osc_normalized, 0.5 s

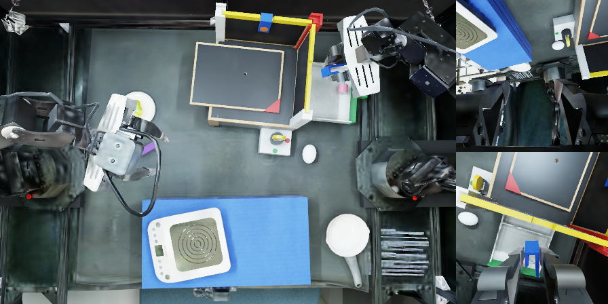R 228 -236 203, 7 16 -98, 97 22 10, 19. L 32 118 308, -17 -67 -72, 95 -31 7, 50. Camera -4 5 848, 8 -2 -100, 0 -100 2

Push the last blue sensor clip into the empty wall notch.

[-0.224, 0.162, 0.294, 0.374, -0.076, 0.430, 1.00, 0.056, -0.356, 0.058, -0.255, -0.035, -0.482, -0.62]
